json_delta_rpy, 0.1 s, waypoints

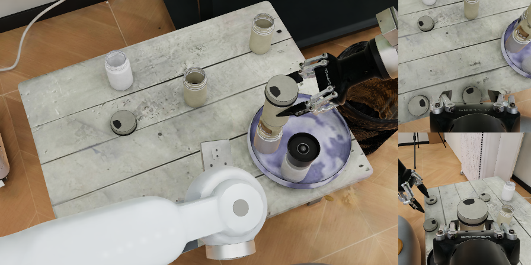R 480 -152 512, 25 77 -58, 95 -31 1, 51. L 378 27 433, 34 -8 -94, -26 -96 -1, 73. Camera 123 156 1265, 42 -18 -89, -39 -92 0

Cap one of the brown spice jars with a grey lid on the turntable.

{"right": {"position": {"x": -12.0, "y": -51.4, "z": -4.9}, "rotation": {"roll": 0.7, "pitch": 0.1, "yaw": 2.5}, "grip": 0.10}, "left": {"position": {"x": -28.7, "y": 0.3, "z": -29.3}, "rotation": {"roll": 0.0, "pitch": -0.4, "yaw": -0.3}, "grip": 0.73}}
